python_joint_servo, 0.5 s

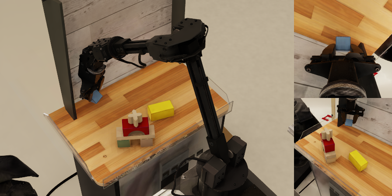R joints 9 23 11 5 44 -19, 378 67 62, 20 9 -98, -40 92 0, 30. Camera -355 455 966, 53 -40 -75, -62 -79 -1
arm.servo_j([0.151, 0.407, 0.200, 0.094, 0.762, -0.335])
arm.gripper.move(0.030)

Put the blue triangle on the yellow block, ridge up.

arm.servo_j([0.069, 0.311, 0.345, 0.176, 0.727, -0.629])
arm.gripper.move(0.019)
